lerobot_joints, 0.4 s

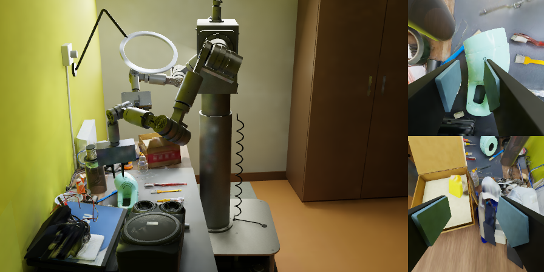R joints 139 -79 -106 -51 64 99 -88, 408 -146 197, -13 68 -72, 98 19 0, 59. L joints -115 -62 141 -93 -46 77 31, 423 342 119, 3 -25 -97, -96 -26 4, 28. Torso joints 93. Base. Camera 62 1986 883, 0 -94 -34, -100 0 0
{"right_j1.pos": 139.3, "right_j2.pos": -78.8, "right_j3.pos": -106.4, "right_j4.pos": -51.4, "right_j5.pos": 64.2, "right_j6.pos": 99.5, "right_j7.pos": -88.1, "right_grip.pos": 72, "left_j1.pos": -114.6, "left_j2.pos": -62.2, "left_j3.pos": 140.5, "left_j4.pos": -92.8, "left_j5.pos": -45.5, "left_j6.pos": 77.5, "left_j7.pos": 30.8, "left_grip.pos": 34, "t1.pos": 92.7, "forward.pos": 0.0, "left.pos": 0.0, "turn_left.pos": 0.0}

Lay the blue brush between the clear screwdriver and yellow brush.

{"right_j1.pos": 139.3, "right_j2.pos": -78.8, "right_j3.pos": -106.4, "right_j4.pos": -51.4, "right_j5.pos": 64.2, "right_j6.pos": 99.5, "right_j7.pos": -88.1, "right_grip.pos": 74, "left_j1.pos": -127.2, "left_j2.pos": -72.1, "left_j3.pos": 141.4, "left_j4.pos": -57.9, "left_j5.pos": -56.9, "left_j6.pos": 72.2, "left_j7.pos": 77.2, "left_grip.pos": 33, "t1.pos": 92.7, "forward.pos": 0.0, "left.pos": 0.0, "turn_left.pos": 0.0}
